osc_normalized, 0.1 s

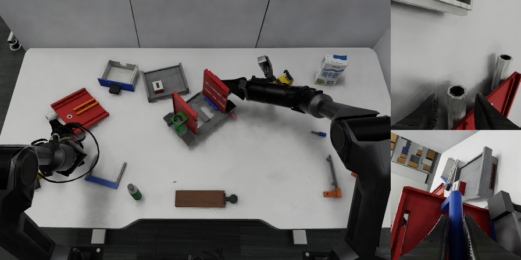R 476 -59 109, 36 90 -24, 33 -36 -87, 13. L 342 396 30, 57 40 -72, 61 39 69, 32. Camera -14 16 840, 43 1 -90, 2 -100 0

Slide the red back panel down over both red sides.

[0.000, 0.000, 0.000, 0.000, 0.000, 0.000, 1.00, 0.009, 0.007, -0.014, 0.000, 0.000, 0.000, 0.37]
